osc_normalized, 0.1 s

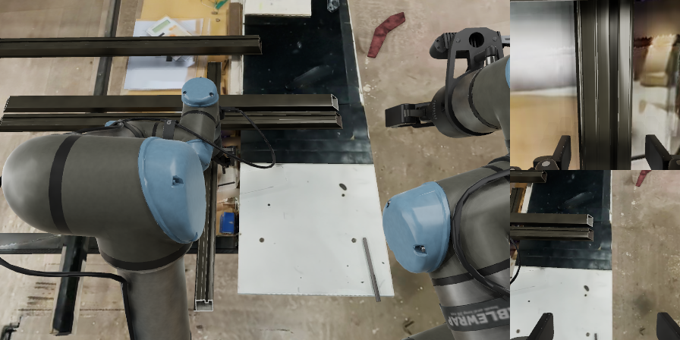R 374 -303 479, 48 1 -88, 3 -100 0, 88. L 531 83 30, -4 0 -100, 0 -100 0, 67. Camera -27 -31 1052, 48 0 -88, -1 -100 0

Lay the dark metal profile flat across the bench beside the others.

[0.000, 0.000, 0.000, 0.000, 0.000, 0.000, -1.00, 0.023, 0.000, -0.001, 0.000, 0.000, 0.000, -0.54]
